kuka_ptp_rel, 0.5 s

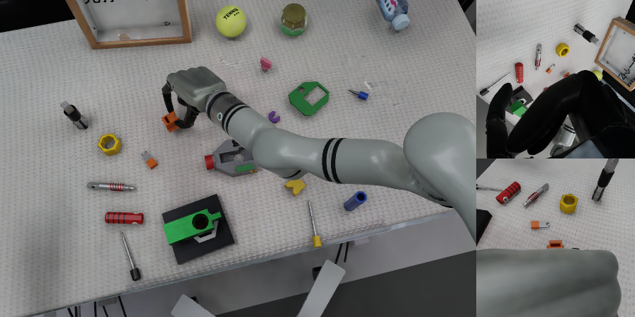R joints 83 -115 29 -45 -9 29 -44, 504 108 52, -22 67 -71, 95 31 0, 19, tips -15 98 107, -32 116 133, -29 87 77, -41 86 60, -60 81 54. L joints -6 -65 -3 -91 88 88 5, 342 410 203, 46 -53 -71, 83 -4 56, 102, tips 24 68 134, 41 158 139, 36 84 80, 49 85 63, 64 81 53. Camera 154 62 770, 31 -8 -95, -22 -98 0

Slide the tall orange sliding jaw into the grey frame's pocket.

R: PTP_REL {A1 -6.24, A2 5.78, A3 -1.76, A4 -22.10, A5 2.73, A6 19.81, A7 -1.59}
R: GRIP(0.0)
L: PTP_REL {A1 -4.75, A2 2.47, A3 -0.24, A4 -12.44, A5 -7.02, A6 -8.28, A7 7.53}
L: GRIP(85.8)
L: SET_thumb({thumb_x -0.7, thumb_y 4.8, thumb_z -2.1})
L: SET_index({index_x 0.9, index_y -6.5, index_z 1.3})
